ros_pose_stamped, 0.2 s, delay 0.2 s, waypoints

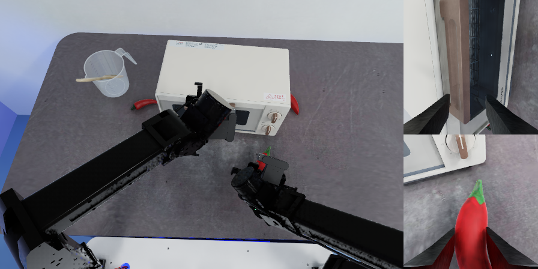R 280 -149 65, 74 -14 -66, -28 -95 -12, 30. L 374 31 202, 69 -6 -72, -71 8 -70, 37. Camera 38 7 774, 43 3 -90, 3 -100 -1
right_pose: {position: {x: 0.2802, y: -0.1494, z: 0.0651}, orientation: {x: 0.897, y: -0.156, z: 0.414, w: 0.005}}
right_gripper: {position: 0.0298}
left_pose: {position: {x: 0.3738, y: 0.0310, z: 0.2024}, orientation: {x: -0.621, y: 0.688, z: -0.274, w: 0.257}}
left_gripper: {position: 0.0370}

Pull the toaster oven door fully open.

right_pose: {position: {x: 0.2736, y: -0.2205, z: 0.1279}, orientation: {x: 0.825, y: -0.308, z: 0.469, w: 0.060}}
right_gripper: {position: 0.0234}
left_pose: {position: {x: 0.3738, y: 0.0305, z: 0.2017}, orientation: {x: -0.621, y: 0.688, z: -0.273, w: 0.258}}
left_gripper: {position: 0.0367}
